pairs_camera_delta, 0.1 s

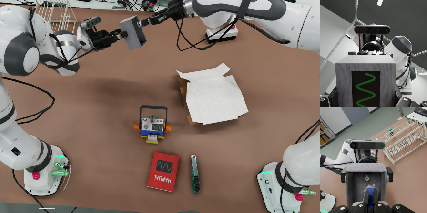R -54 -335 921, -87 16 47, 30 -58 76, 8. L -124 -308 952, 91 -14 -39, -26 55 -79, 73. Camera 1110, 1 -43 -90

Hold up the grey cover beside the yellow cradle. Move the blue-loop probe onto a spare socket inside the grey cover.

R: position x=+0 y=+0 z=-2 rotation rx=+0.2 ry=-0.1 rz=-0.1 grip=-8 | L: position x=+3 y=-2 z=+4 rotation rx=+0.7 ry=+2.1 rz=-1.1 grip=-40
